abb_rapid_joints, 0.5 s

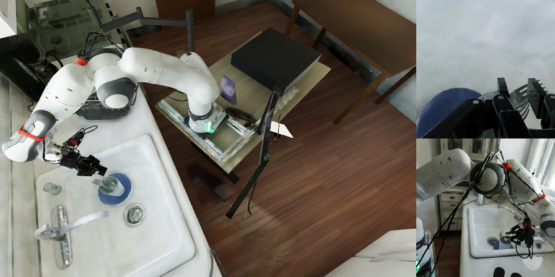R joints -21 55 -5 -74 33 76 -15, 532 -95 39, -45 73 -52, 47 69 55, 26. Camera 408 464 904, -34 -34 -87, -71 71 0
MoveAbsJ [-21.0,54.9,-5.4,-73.6,32.7,76.2,-15.0], vmax, fine, tool0;
g_MoveTo 25.8;

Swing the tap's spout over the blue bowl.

MoveAbsJ [-20.7,51.7,-5.8,-72.8,32.3,74.7,-12.5], vmax, fine, tool0;
g_MoveTo 34.9;
